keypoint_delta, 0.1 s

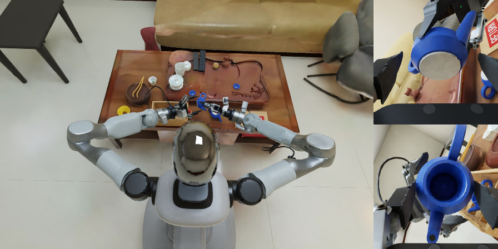R 88 977 652, -91 -1 41, 18 89 41, 62. L 82 978 651, 94 0 34, 21 80 -56, 84. Camera 1176, 1 88 47, 100 -1 0

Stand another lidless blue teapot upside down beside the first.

R500500500502511505498489495 L503500501499496502501504497
